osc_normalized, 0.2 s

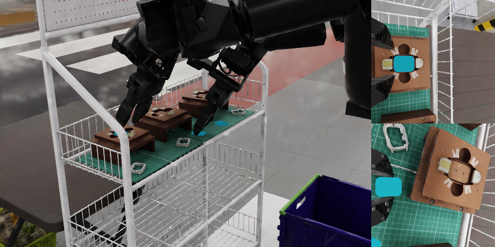R 541 -88 49, 44 9 -89, 19 -98 0, 33. L 611 151 136, 47 -1 -88, -5 -100 -1, 43. Camera -200 1057 624, 53 -76 -38, -82 -57 0

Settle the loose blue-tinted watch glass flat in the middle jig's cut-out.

[0.001, 0.002, 0.012, 0.000, 0.000, 0.000, 0.42, 0.000, 0.000, 0.000, 0.000, 0.000, 0.000, 0.09]
